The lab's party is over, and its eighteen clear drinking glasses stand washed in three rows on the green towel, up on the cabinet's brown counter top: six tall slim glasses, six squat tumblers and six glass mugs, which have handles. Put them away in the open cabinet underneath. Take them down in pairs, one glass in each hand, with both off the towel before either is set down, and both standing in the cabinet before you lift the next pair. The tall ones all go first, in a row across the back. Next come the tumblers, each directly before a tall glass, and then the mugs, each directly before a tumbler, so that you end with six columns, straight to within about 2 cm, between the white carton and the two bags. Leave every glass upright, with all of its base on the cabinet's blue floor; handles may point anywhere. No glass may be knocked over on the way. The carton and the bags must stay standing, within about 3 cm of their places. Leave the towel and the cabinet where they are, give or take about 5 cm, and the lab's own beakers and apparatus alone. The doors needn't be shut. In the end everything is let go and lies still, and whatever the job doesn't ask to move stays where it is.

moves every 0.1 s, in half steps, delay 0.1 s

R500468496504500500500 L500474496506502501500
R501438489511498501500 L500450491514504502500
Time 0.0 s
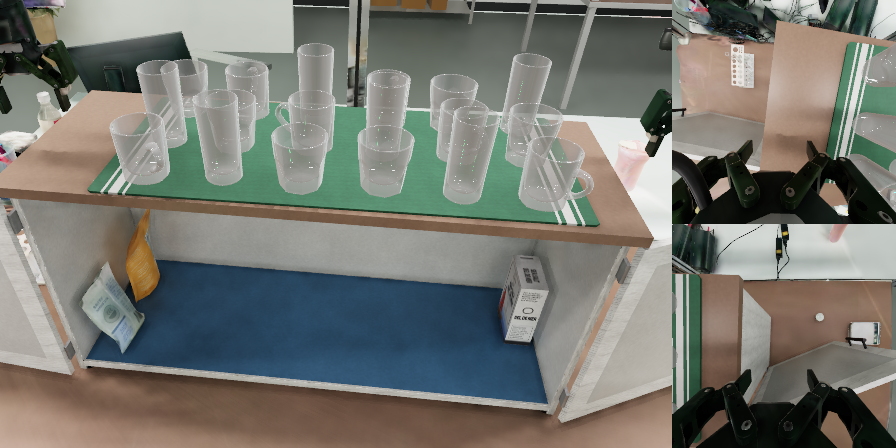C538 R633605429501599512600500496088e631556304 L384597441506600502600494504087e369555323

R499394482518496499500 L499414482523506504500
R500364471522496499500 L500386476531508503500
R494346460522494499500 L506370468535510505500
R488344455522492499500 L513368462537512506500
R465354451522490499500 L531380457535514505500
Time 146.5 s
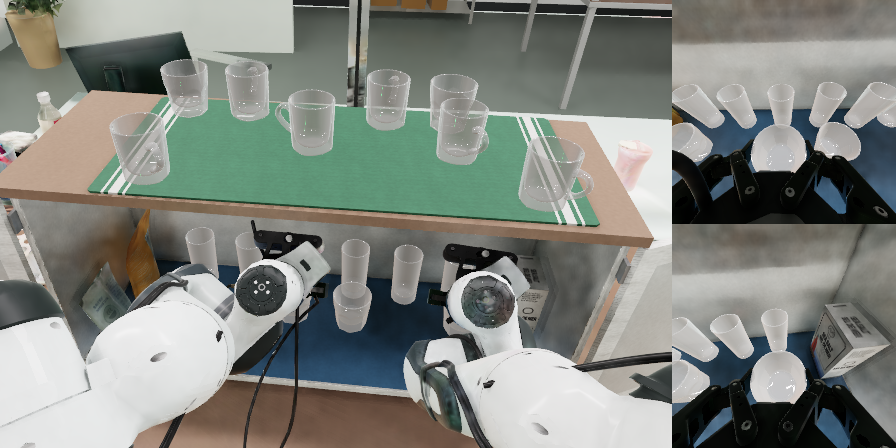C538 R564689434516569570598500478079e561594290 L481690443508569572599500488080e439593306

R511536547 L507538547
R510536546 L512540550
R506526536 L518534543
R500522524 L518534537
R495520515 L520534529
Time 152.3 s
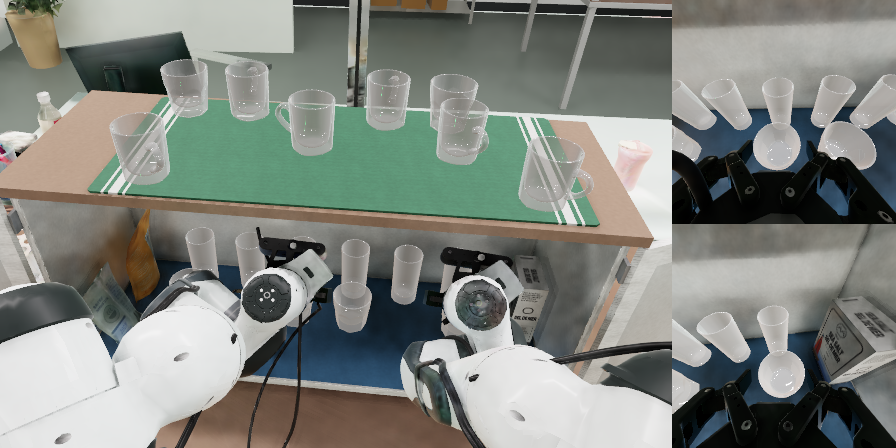C538 R564693438517568571597500477088e559598294 L482696446509569572599501487087e441598310

R469458413497494501500 L488440400
R483476437 L486462430497494497500
R482480439496496500500 L488466431499494497500
R478482437496496500500 L490466431
R469478429496494500500 L494462422
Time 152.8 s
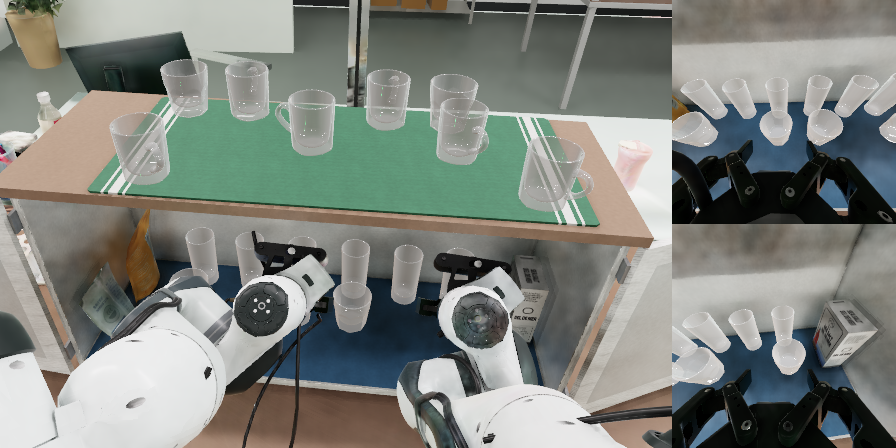C538 R558685425515568572598500480088e560595277 L482687430508569571599501487087e437590294

R476484443496494500500 L495468438
R474484437496494498500 L495466434
R473482435496494498500 L494464431
R469476429496494498500 L494458422
R464468424499492497500 L494452416
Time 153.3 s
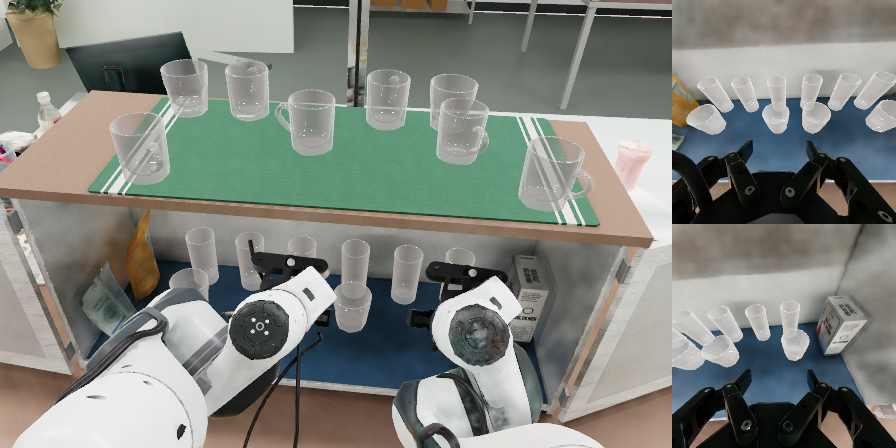C538 R551680413512569571598502483088e563593264 L483681418508569572599501488087e433588280

R465464422500492496500 L491446414
R468462426501494494500 L490444416
R469444424502494492500 L482426415
R466426425502494490500 L475410411499498497500
R465404431505494489500 L464388420499502497500
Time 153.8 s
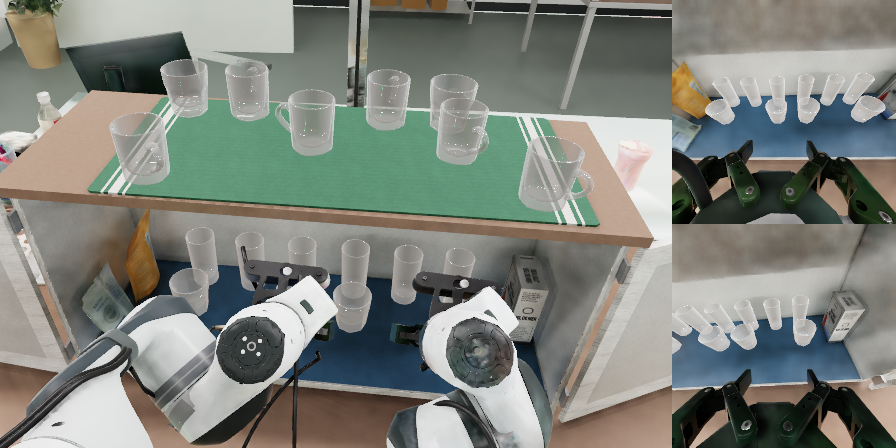C538 R541672397506571570599504487088e571591248 L482670402508569572599501488087e423584264

R468388439508496488500 L458376428
R476376456508498488500 L448368450500506500500
R482368472508500488500 L442364467501508503500
R485360489508500488500 L438362487503510503500
R488358503508502488500 L435360499505512504500
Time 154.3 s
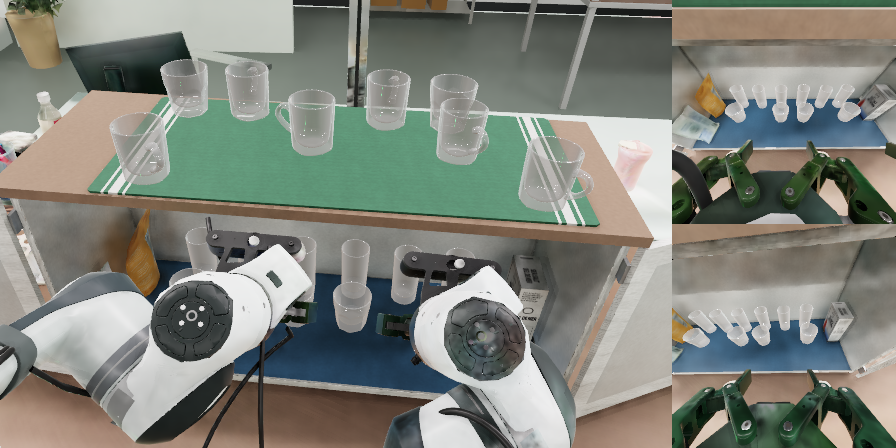C538 R534653385503572570599504491088e581592234 L476649390511570570599497487087e405579250

R491356511507502490500 L432358504504512506500
R491358516505502489500 L432356504506510507500
R491358516505502489500 L435352503506510507500
R489356515506502487500 L436348500507510508500
R487356518504502486500 L439344499507510508500
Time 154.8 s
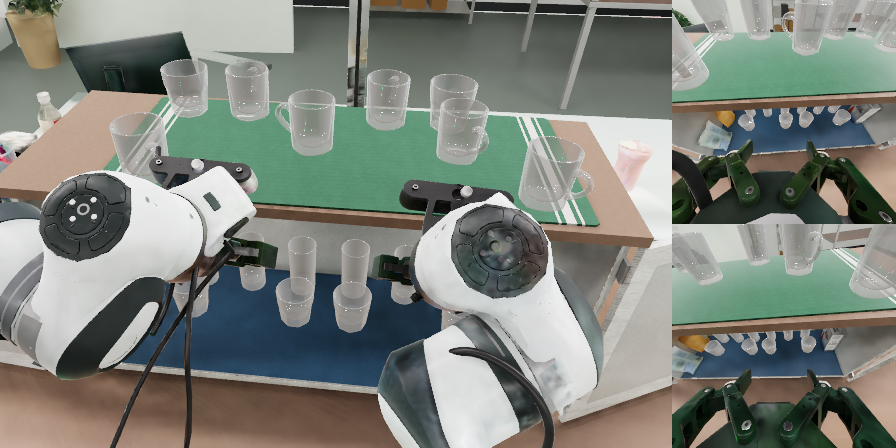C538 R530623383503571571599506490088e584590233 L463622391517571568598496480087e389574247

R487356523504502486500 L441340499510510507500
R490356535503502488500 L439342509508510506500
R494358546501502487500 L437344517507510508500
R502366569501502489500 L435356541506510507500
R507372591499500488500 L437364561506510507500
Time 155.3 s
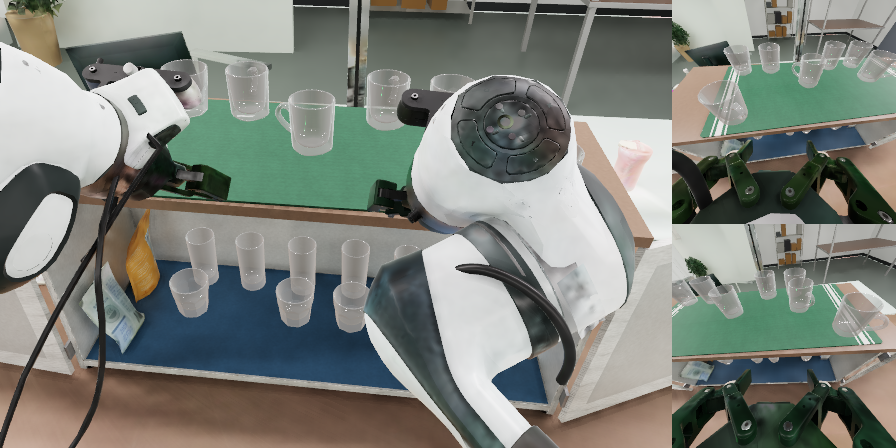C538 R528595382505569573599505488088e583587238 L452595392521570568597496474087e381573245

R515400606498498490500 L448396580504510506500
R521424613496496489500 L459424594503508508500
R523444614496496489500 L468444604501508507500
R511468586496496489500 L482458582501506507500
R511480586498496490500 L485464586504506506500
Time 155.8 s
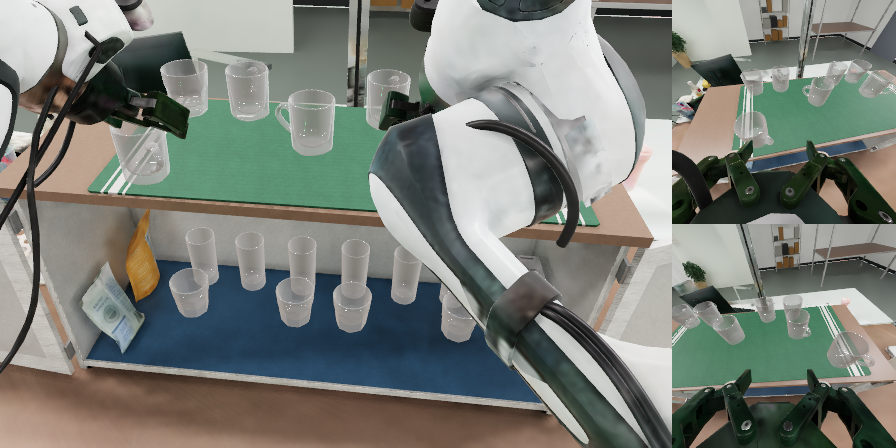C538 R531579397506569572599504487088e580579252 L441581404524570567595497470087e380567253

R516486591498496490500 L487466591506504507500
R522488600501496489500 L482466602506504505500
R519490588501494489500 L485466586506504505500
R520490595502494490500 L484470592506504505500
R520490601503494493500 L484472598508504506500
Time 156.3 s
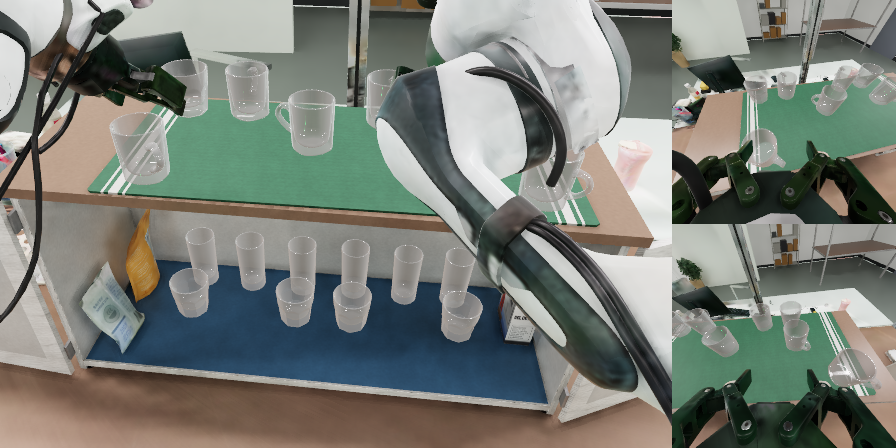C538 R535578409508570571599503486088e579575262 L438580417524571566595497469087e381560264

R524492612503492493500 L482472606509504504500
R520492595503492493500 L488474589509504504500
R521490598503492493500 L488474593507504503500
R523488599503492493500 L486474599506506505500
R525488608503492493500 L483472609508506506500
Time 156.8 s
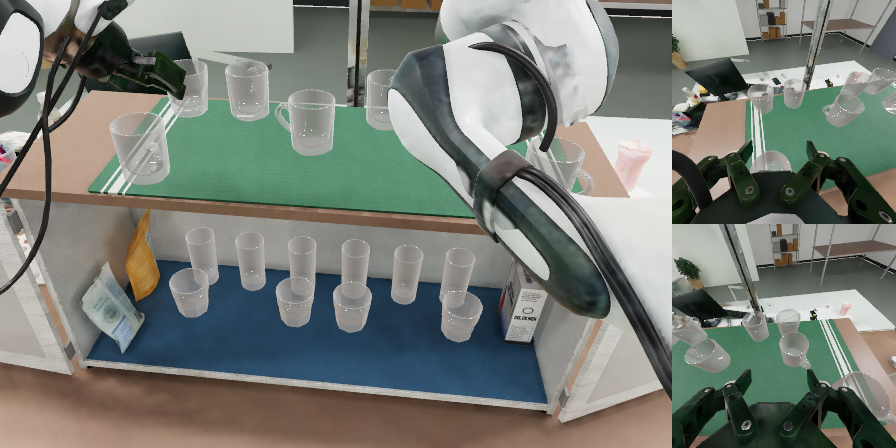C538 R539579420508570571599503486088e578573271 L435581430525571566595497468087e381556275

R519488592503494493500 L487472591509504504500
R522486596503494493500 L487472595507504503500
R523484594505492494500 L487472595507504503500
R522484596505492494500 L486470597509504504500
R524484588505492494500 L489470592509504504500
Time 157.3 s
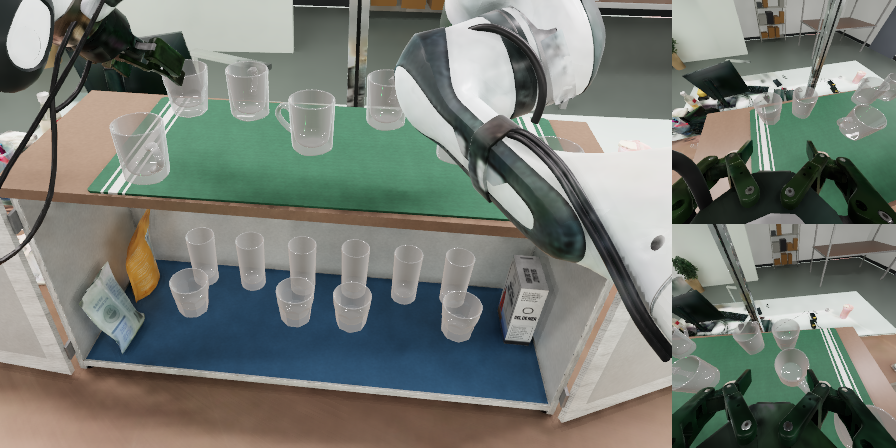C538 R543580435508571570599502486088e578572283 L432582445526571565594497466087e379553289

R519482579504492495500 L492472584509504504500
R515480568504492495500 L495472573509504504500
R511478558504492495500 L495470564509504504500
R509478552504492495500 L495468555509504504500
R510480546504492495500 L494468548509504504500
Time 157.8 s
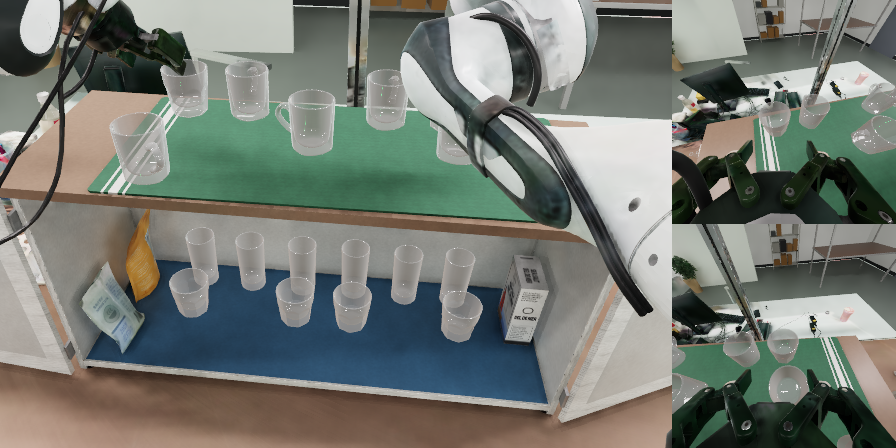C538 R546580444509571570599501486088e579573291 L430583455526572565594497465087e378552299

R511482544504492495500 L493468543509502504500
R511482543503492497500 L494468541509502504500
R510482542503494497500 L494470541509502504500
R510482542503492497500 L494470541509502504500
R508482536503492497500 L495470535509502504500
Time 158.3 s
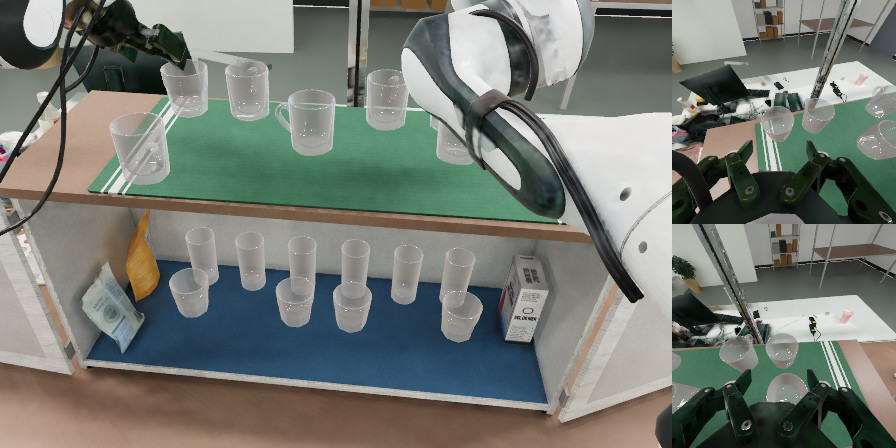C538 R547580448509570571599501486088e579573294 L429583460527572565593497465087e377552303

R507482532503492497500 L497470531509502504500
R505480527503492497500 L497470525510502502500
R504480526503492497500 L496468523510502502500
R504482526503492497500 L497468521509500504500
R505484522503494499500 L495470520509502504500
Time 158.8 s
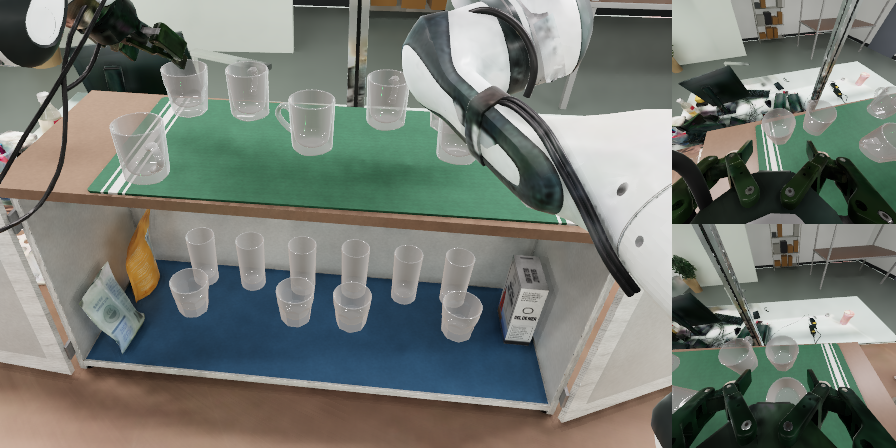C538 R547580449509570571599500487088e579573296 L429583461527571565593497464087e377552305

R506488516 L496474518507500503500
R503492508 L498484514
L500494509
L500500504
R499504497
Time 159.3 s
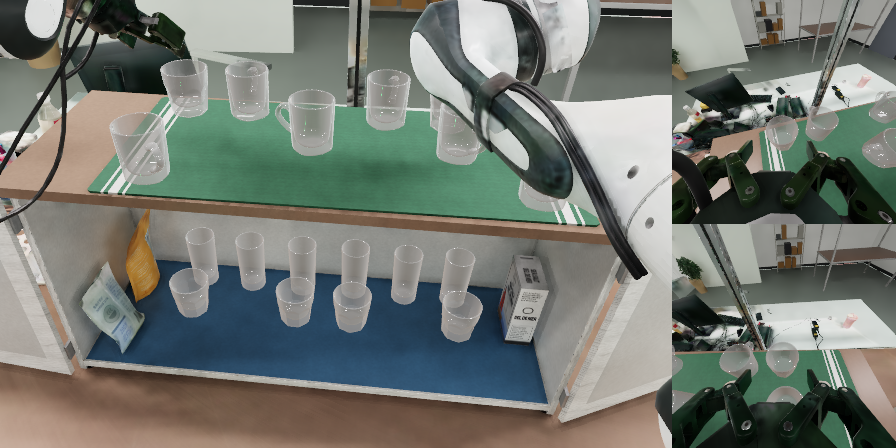C538 R548578452507569572600501490088e581572299 L429579464526569567593500464087e377552306

R501504498
R503504499
R503502499
R503502499
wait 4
R504520515 L506516511
R506536531 L512532527
R508554550 L519552544
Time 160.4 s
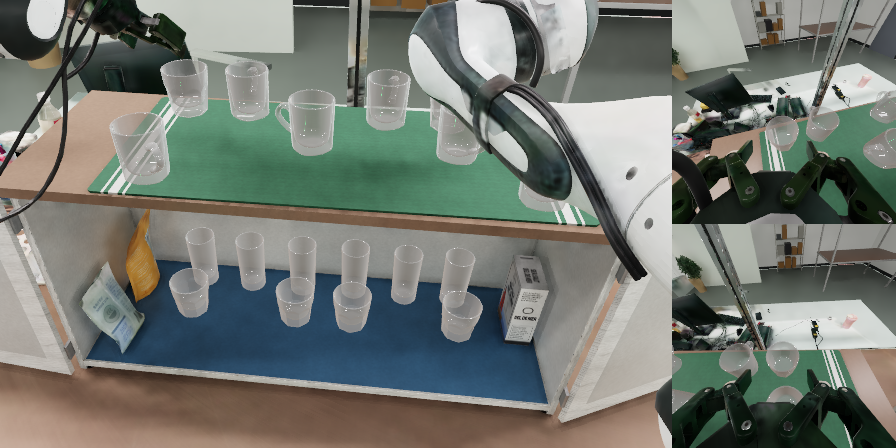C538 R548579452507570572600500490088e581573299 L429579464525569568593501464087e377552308

R507560561 L523562555
R508548554 L520552549
R504540550 L518542543
R498534543 L515530540
R495528540 L513524534
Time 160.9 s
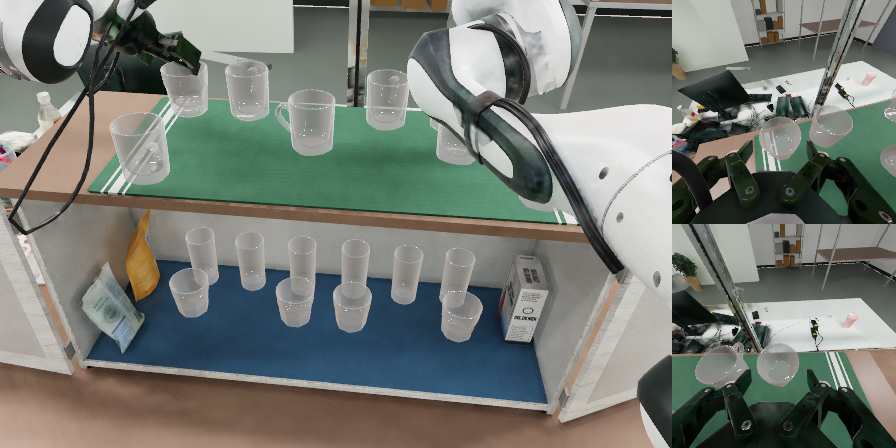C538 R550588460508570571599499489088e580575304 L432589471525570567593501464087e375553316

R492518532 L513516526
R490516531 L512514523
R489512528 L511514520
R489512530 L511514520
R489512530 L511514520
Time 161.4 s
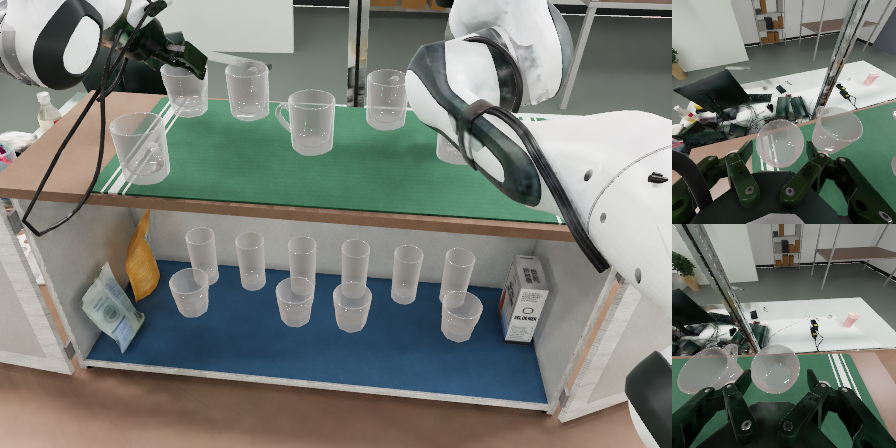C538 R551592463509570571599499489088e579576306 L433593475525569568593501464087e374555320

R490510526 L510512518
R490510526 L511512518
R489510528 L512512517
R490508526 L513510515
R489504524 L512508512
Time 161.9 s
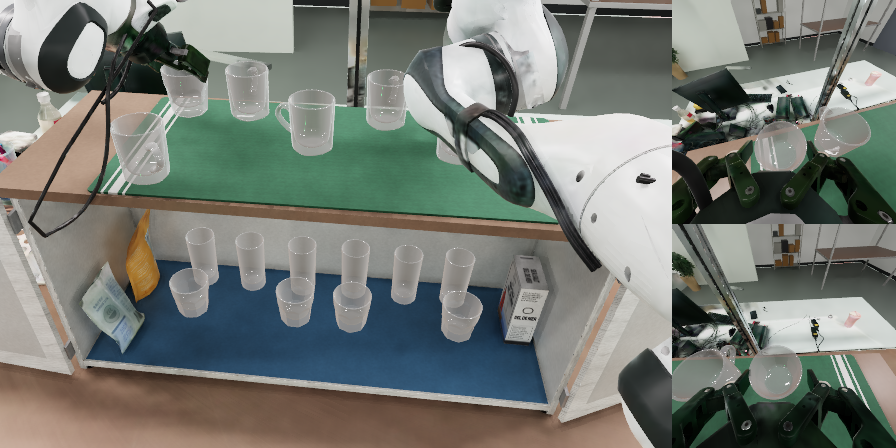C538 R551594465509570571599499488088e579577308 L433595477525569568593501465087e373555323

R488500521 L511504509
R488498517 L510502507
R488498517 L510502507
R488500517 L509502504
R492500514 L506504505
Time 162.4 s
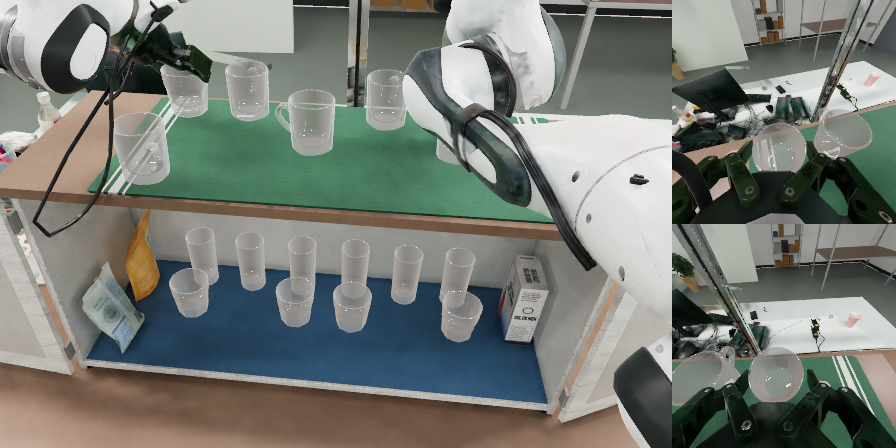C538 R551595467508569571599500489088e578578309 L434595478525569568593501464087e373556324

R493500510 L503502503
R496500505
hold
R500500496 L496498498
R501500494 L496500498
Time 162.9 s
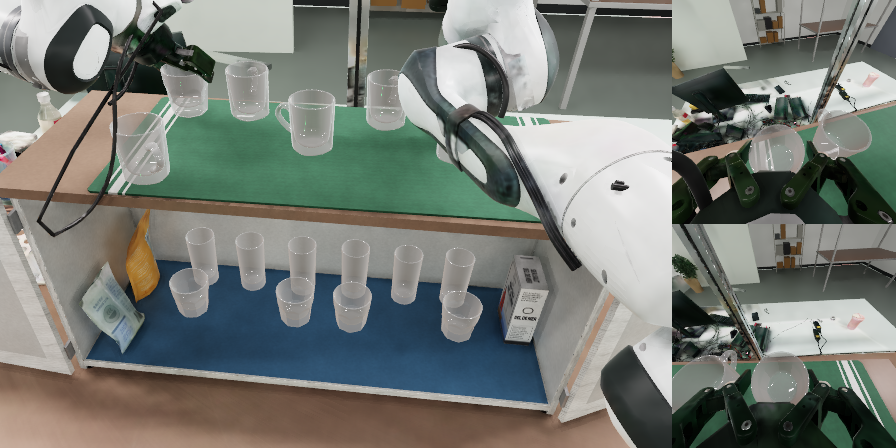C538 R550595469508569572599500490088e577580311 L435595479526569567593500464087e373556326

R502500495 L496500498
R502500495
R502500495
R502500495
R502500495
R502500495
R502498495
R502498496
R502498496
hold
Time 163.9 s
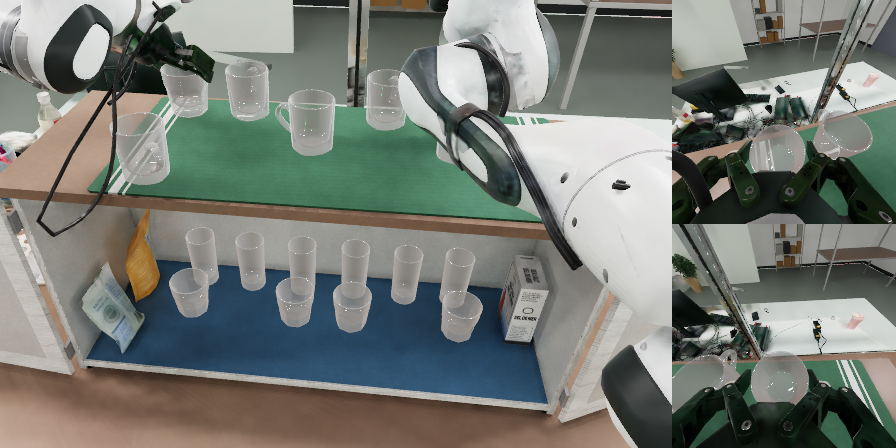C538 R550595469508569572599500490088e578580311 L435595479526569567593500464087e373556326

hold
hold
hold
hold
R499502497500500500460 L499500497500500500460
R499502497500500500460 L499500497500500500460
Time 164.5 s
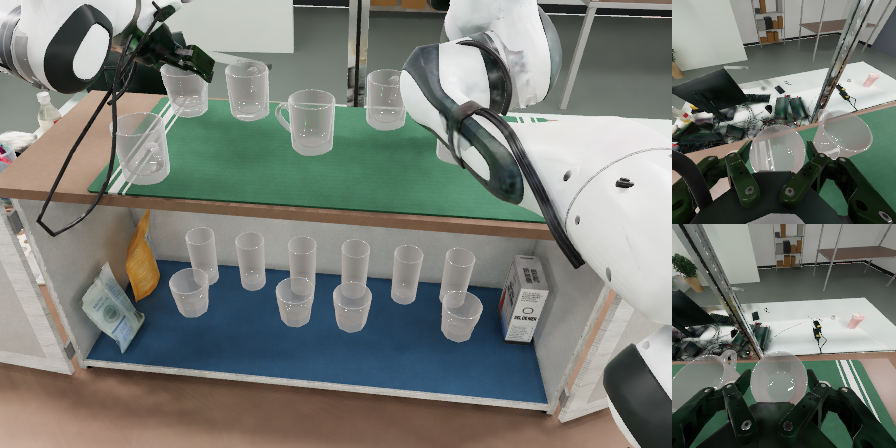C538 R550594469507569572599500490088e578579311 L435595479526569567593500464087e373556326

R499502497500500500460 L499500497500500500460
R501502498500500500460 L499502497500500500460
R499502497500500500460 L499502497500500500460
R499502497500500500460 L499502497500500500460
hold
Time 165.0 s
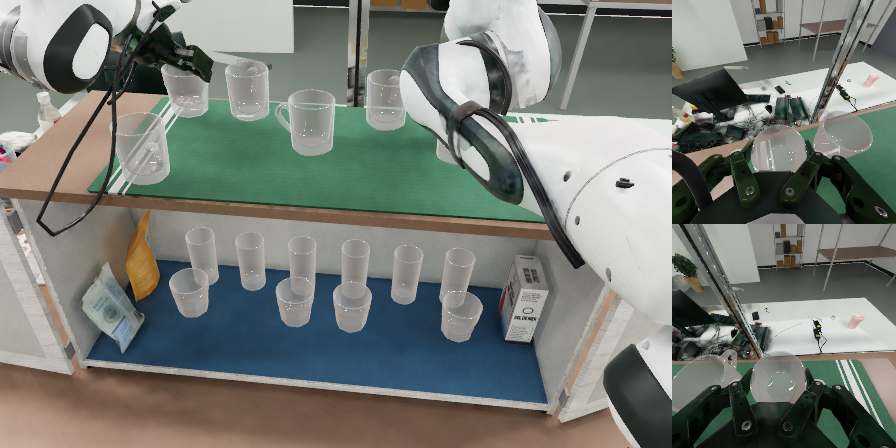C538 R550594468507569572599500490079e578579311 L435595479526569567593500464080e373556325

hold
hold
hold
R501478498 L500476496
R501454498 L498452495
R501412494 L500412485
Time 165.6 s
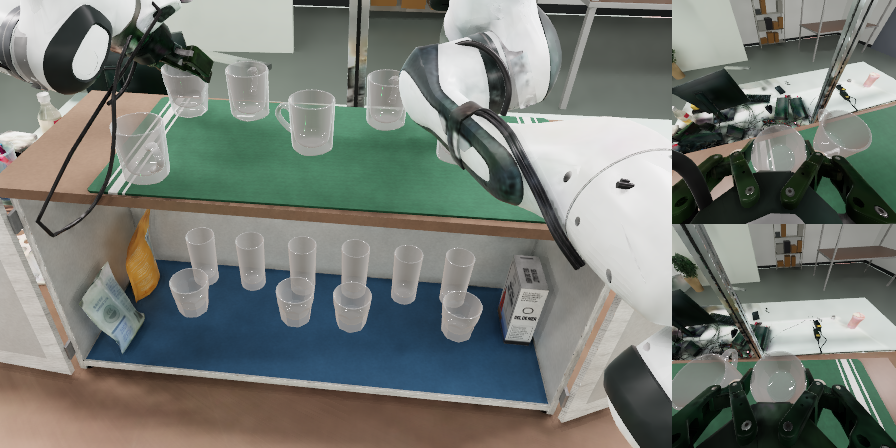C538 R550594468507570571599500490079e578579311 L435595479526569568593500464080e373556324

R499370493 L502376477
R499338484 L515358452
R499324478505502498490 L529358427497500497490
R497350463506504496490 L543394412497500497490
R493380453507506494490 L548428405497500497490
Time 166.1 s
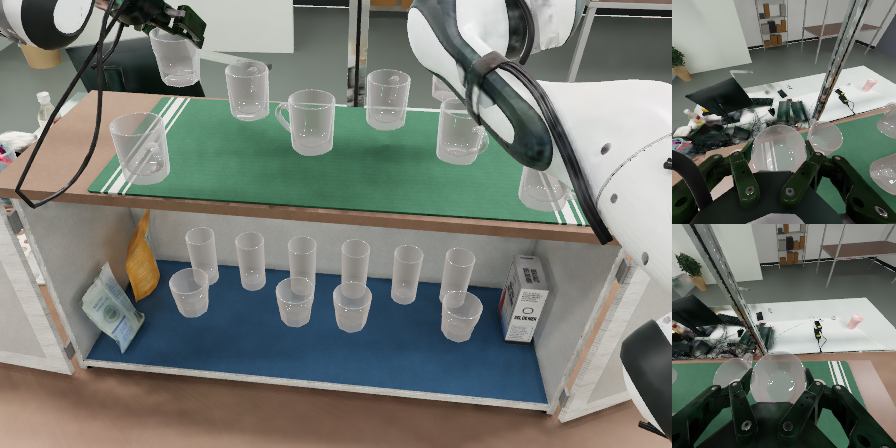C538 R548575462504572570600502492079e582577313 L435576471523569569594502466080e375554318

R490408445507508494490 L549456408495498496490
R496438461507510494490 L535480433495498496490
R496454456508510497490 L532492431495496496490
R498464451508510497490 L533498427496496494490
R501470441506510496490 L539500415496494494490
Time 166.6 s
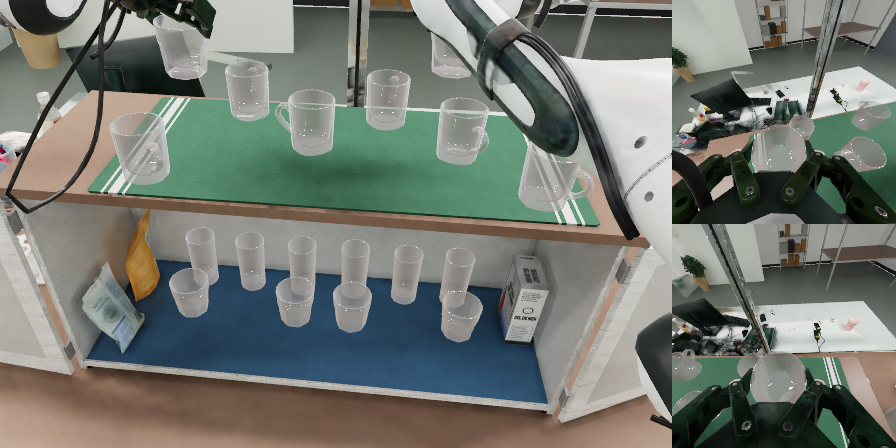C538 R544563453505571570600501492079e584574311 L442569457522569569595502468080e379552305

R503478451505508498490 L532496429495496496490
R503484451504508500490 L533494423497496497490
R505488452504508500490 L535494419497496497490
R503488446507508499490 L541496411498494495490
R500486461507508499490 L533496427497496497490
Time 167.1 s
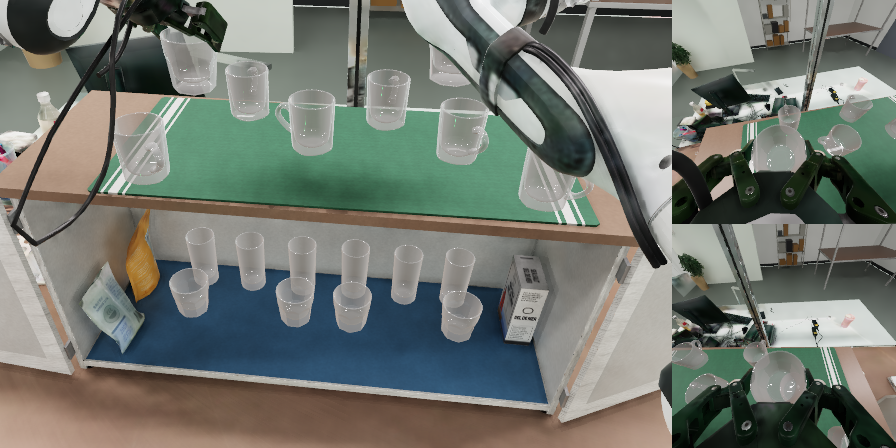C538 R542562441506572569600500491079e583571300 L448569444520569570595502470080e381553294

R496486456509508500490 L533496423497496497490
R495484454509508500490 L535496419497496497490
R494482445510508498490 L541496411495496496490
R497480459512506499490 L535496428497496497490
R494480451512506499490 L537494424
